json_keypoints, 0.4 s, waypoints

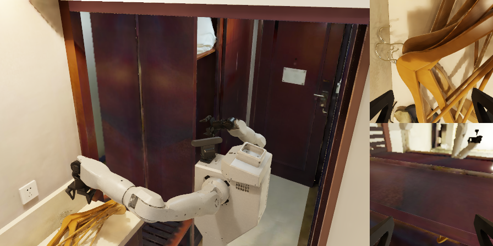R 278 -314 308, 93 -1 -36, 36 4 93, 89. L 545 554 196, 10 3 -99, -98 -20 -10, 89. Base. Head -43 18. Camera -533 1448 1196, 43 -81 -40, -88 -47 0
{"right": {"points": [165.7, -312.6, 350.8, 258.2, -316.2, 256.9, 297.3, -311.3, 358.9]}, "left": {"points": [533.5, 549.9, 315.2, 492.1, 543.3, 190.2, 598.6, 564.7, 201.5]}, "base": [0.0, 0.0, 0.000], "head": [-0.754, 0.312]}

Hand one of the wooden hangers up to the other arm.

{"left": {"points": [534.6, 622.2, 329.4, 486.9, 618.1, 206.6, 590.5, 651.7, 213.7]}, "base": [-0.1, 0.0, 0.000]}
